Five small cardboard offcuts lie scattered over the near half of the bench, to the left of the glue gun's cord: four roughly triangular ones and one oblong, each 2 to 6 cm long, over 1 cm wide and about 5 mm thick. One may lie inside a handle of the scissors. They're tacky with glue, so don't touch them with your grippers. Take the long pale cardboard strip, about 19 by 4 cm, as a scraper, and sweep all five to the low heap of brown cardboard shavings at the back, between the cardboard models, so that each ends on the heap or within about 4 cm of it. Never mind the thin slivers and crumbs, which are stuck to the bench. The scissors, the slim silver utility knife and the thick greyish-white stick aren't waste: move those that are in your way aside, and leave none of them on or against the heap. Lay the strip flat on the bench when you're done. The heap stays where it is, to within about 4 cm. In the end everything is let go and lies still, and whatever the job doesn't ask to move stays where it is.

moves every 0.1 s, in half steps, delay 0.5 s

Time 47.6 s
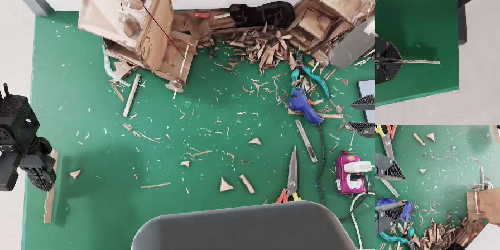C578 R590661293439576521533500595039e638557212 L411703252498583444400500503006e390610238

L497508504
L498510502
L500512502
L500510502
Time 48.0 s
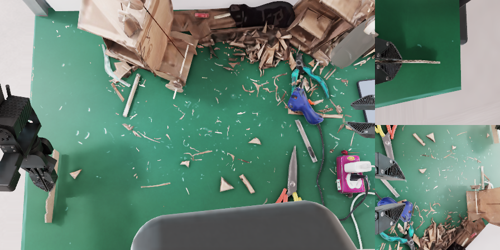C578 R590661293439576521533500595039e638557212 L411705252499583444400500502006e390611239

L500506500500502500509
hold
hold
hold
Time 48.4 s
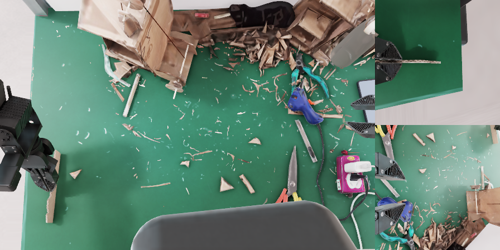C578 R590661293439576521533500595039e638557212 L411706252499583445400501503007e391611240

hold
L512502501
L524500501500498500500
L534500502
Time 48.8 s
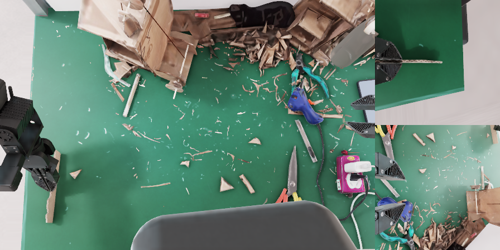C578 R590661293439576521533500595039e638557212 L411707252499583445400501503007e391611240

L528500501
L526500501500498500500
L532498502
L534498502
L532500500500498500500
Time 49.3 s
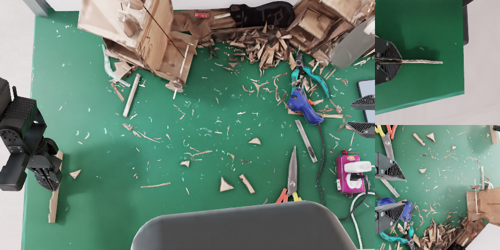C578 R590661293439576521533500595039e638557212 L414707252499583445400500502007e391612241

L522498501
L522498501
L526500501
L532500500500498498500
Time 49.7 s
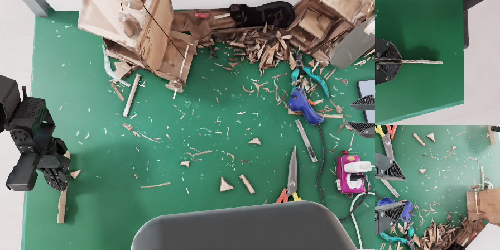C578 R590661293439576521533500595039e638557212 L419708252499583444400500501007e392612241

L532498500
L522498499
L522500499
L526500501500498500500
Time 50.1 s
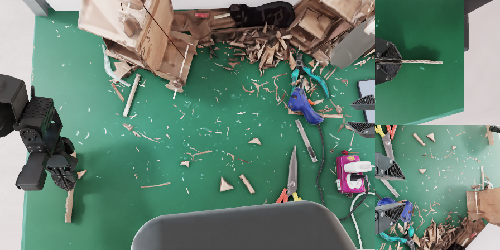C578 R590661293439576521533500595039e638557212 L424708252500583444400499500007e392613241

L532498500
L534498498
L522500497
L522500497500498498500
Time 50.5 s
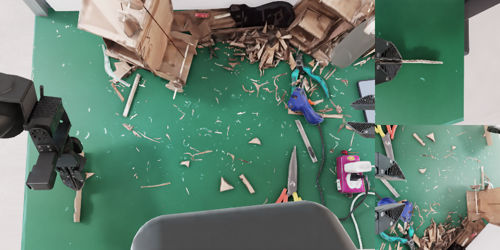C578 R590661293439576521533500595039e638557212 L429708253501583445400500498007e393614241

L526498499
L534498500
L534498500
L522500499
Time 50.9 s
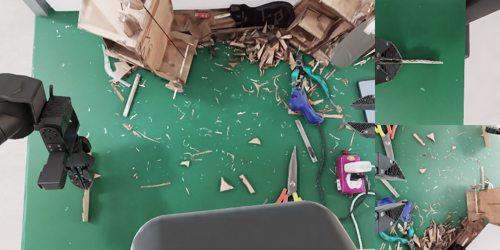C578 R590661293439576521533500595039e638557212 L434708253501583445400500498007e393614242

L522500499500498500500
L526500499
L532498500
L534498498
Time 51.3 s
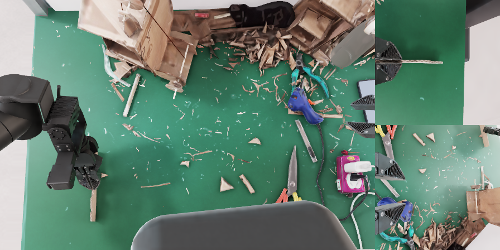C578 R590661293439576521533500595039e638557212 L439708253502583445400500496007e394615242

L522498499
L522498499
L526500499500498500500
L532498498
